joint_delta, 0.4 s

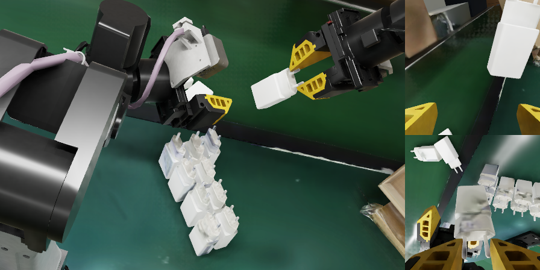R joints 12 93 97 -83 -24 73, 297 -78 241, 9 44 -89, -84 -45 -31, 21. L joints -9 85 29 40 55 23, 322 20 166, 41 -90 -16, -91 -39 -17, 65. Camera -173 159 704, 58 -18 -79, 6 -96 27

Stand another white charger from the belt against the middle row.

R497488483522492497479 L499500499488517509501
